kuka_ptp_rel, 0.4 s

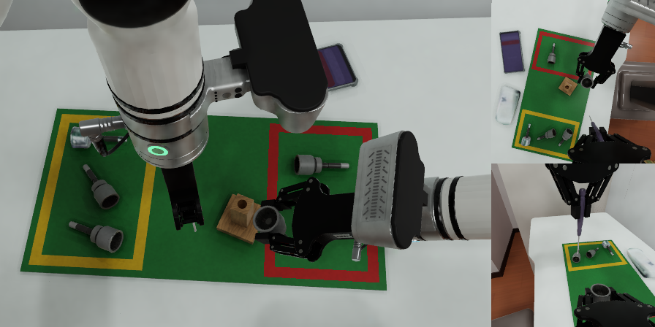R joints 21 72 -131 -105 95 33 -52, 304 -53 159, 23 73 -64, 96 -26 4, 33. L joints -96 -81 134 79 -101 -94 -355, 294 35 270, 0 1 -100, -99 -12 0, 10. Camera 100 -4 763, 42 -4 -91, -9 -100 0

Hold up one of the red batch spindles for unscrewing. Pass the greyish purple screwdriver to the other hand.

R: PTP_REL {A1 8.38, A2 -2.68, A3 -3.98, A4 -5.22, A5 -15.77, A6 6.06, A7 20.43}
R: GRIP(0.5)
L: PTP_REL {A1 6.81, A2 5.65, A3 1.48, A4 16.56, A5 0.30, A6 4.56, A7 2.35}
L: GRIP(0.0)
